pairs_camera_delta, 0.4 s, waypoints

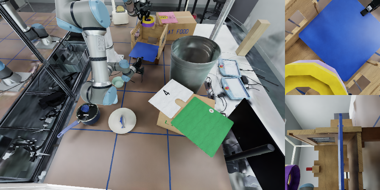R -3 -372 1275, 46 -75 47, 1 54 84, 5. L 10 -713 1235, 0 57 82, -90 35 -25, 35. Camera 991, 0 -57 -82

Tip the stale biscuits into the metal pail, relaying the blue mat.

R: position x=+33 y=-53 z=+93 rotation rx=-2.4 ry=-0.7 rz=-0.2 grip=-5 | L: position x=+0 y=+0 z=-1 rotation rx=+0.0 ry=+0.0 rz=-0.2 grip=-35
